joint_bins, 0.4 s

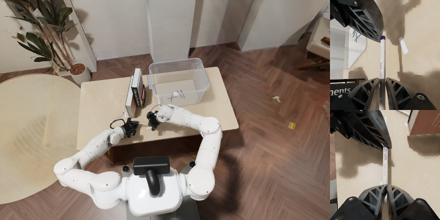R joints -8 -65 -22 -76 66 25 25, 474 45 64, 11 54 -84, 98 -21 -1, 6. L joints 48 -30 -15 -97 10 -1 -13, 485 127 63, 58 -56 -59, -63 15 -76, 9. Camera -114 -45 1360, 47 -2 -88, -6 -100 0

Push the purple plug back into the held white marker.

128 128 128 128 128 128 128 95 128 128 128 128 128 128 128 0
